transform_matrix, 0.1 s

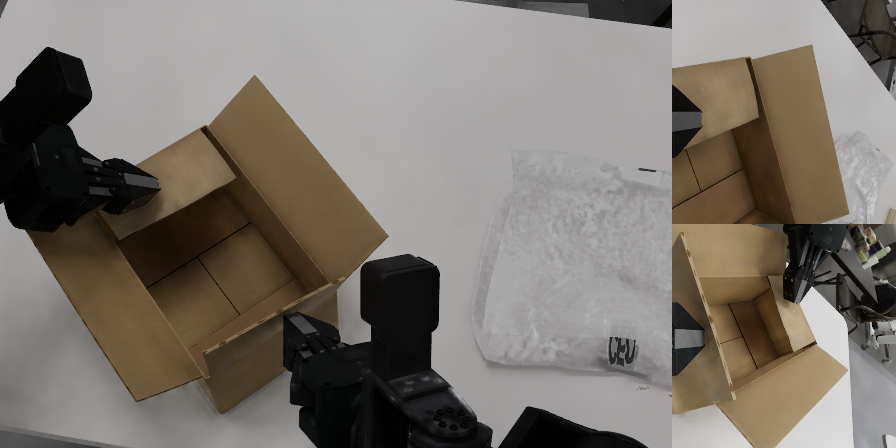R 388 134 152, 55 62 -56, 54 -78 -33, 0. L 499 316 126, 40 -59 -70, -83 -55 -2, 0. Camera 141 42 849, 45 11 -89, 23 -97 0
right matrix: 0.643 0.537 0.546 0.388 0.120 -0.775 0.620 0.134 0.757 -0.333 -0.563 0.152; gripper: 0.000
left matrix: 0.377 -0.834 0.404 0.499 -0.593 -0.552 -0.587 0.316 0.712 -0.019 -0.702 0.126; gripper: 0.000

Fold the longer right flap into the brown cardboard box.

right matrix: 0.591 0.548 0.591 0.405 0.191 -0.808 0.558 0.161 0.784 -0.217 -0.582 0.161
left matrix: 0.389 -0.833 0.392 0.496 -0.593 -0.553 -0.586 0.314 0.705 -0.004 -0.709 0.120
